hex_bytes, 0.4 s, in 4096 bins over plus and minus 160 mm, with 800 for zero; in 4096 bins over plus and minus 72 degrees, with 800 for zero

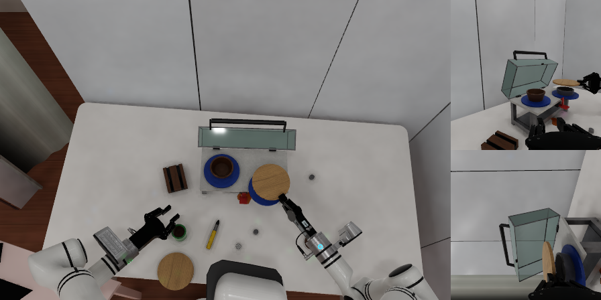R 173 1124 328, -57 0 82, 1 100 0, 6. L -148 1134 283, 70 18 69, 71 0 -71, 29. Camera 1284, 1 92 39, 100 -1 0

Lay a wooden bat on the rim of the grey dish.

7F785A804800800800FFF800800800800800800879
